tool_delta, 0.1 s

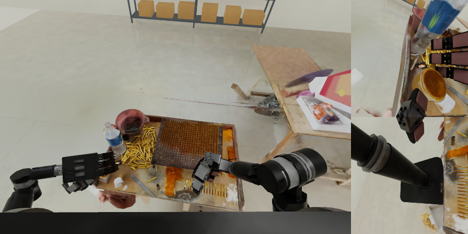R 99 654 185, -90 44 9, 43 90 -5, 117, tips -38 84 168, 68 210 227, 66 238 202, 65 257 170. L -361 818 323, 53 77 -36, -58 3 -81, 58, tips -26 -97 159, -16 -168 178, -31 -176 143, -30 -194 115. Base. Camera 893, 0 77 64, 100 -1 0

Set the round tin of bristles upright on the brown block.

R500500500500500500500t500501499i500500500m500500500r500500500 L498500503500500500499t500500501i500500500r500500500 B500500500
